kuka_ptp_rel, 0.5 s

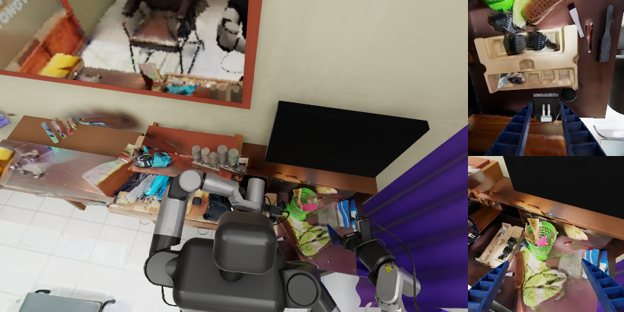R joints 62 -47 -69 -129 57 -57 45, 240 -422 343, 76 29 -59, 35 -94 -1, 102. L joints -103 23 -89 -94 -91 -66 -90, 305 -94 162, 5 -12 -99, -100 6 -6, 37. Camera -85 1 1368, 50 3 -86, 9 -100 2

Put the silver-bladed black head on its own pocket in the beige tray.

L: PTP_REL {A1 9.35, A2 -6.10, A3 -3.48, A4 8.07, A5 -8.55, A6 3.67, A7 1.12}
L: GRIP(0.0)
